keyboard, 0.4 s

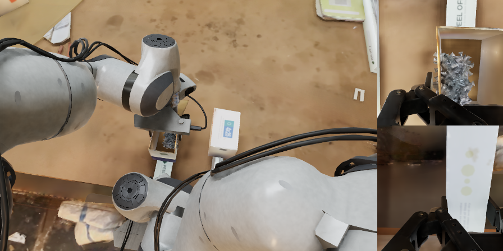R -104 833 103, 1 100 0, -99 1 15, 51. L -71 755 324, -3 97 -23, -99 0 13, 88. Camera 851, 0 90 43, 100 0 0

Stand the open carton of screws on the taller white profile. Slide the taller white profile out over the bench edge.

R> r7 z29 L> d1 r32
